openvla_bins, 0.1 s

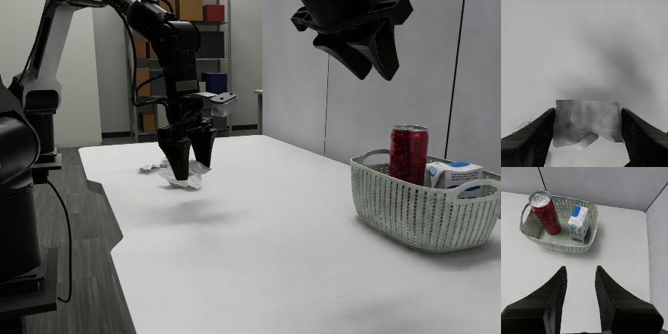R 136 -112 497, 57 62 54, 55 20 -81, 29. L -100 3 795, 10 98 19, -41 22 -88, 67. Camera 255, 0 -97 -23

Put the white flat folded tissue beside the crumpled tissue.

128 128 128 128 128 128 76 124 125 134 129 125 128 165
